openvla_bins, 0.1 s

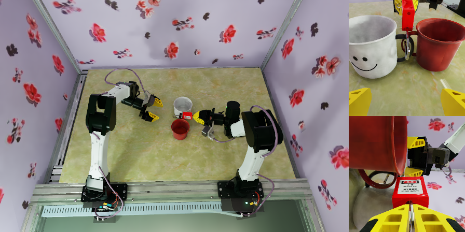R 105 3 982, -97 -12 21, -12 -50 -86, 3. L -80 -23 1026, 92 36 15, -24 83 -50, 69. Camera 947, 0 -51 -86

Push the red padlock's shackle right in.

131 128 127 128 128 128 0 128 128 128 128 128 128 190
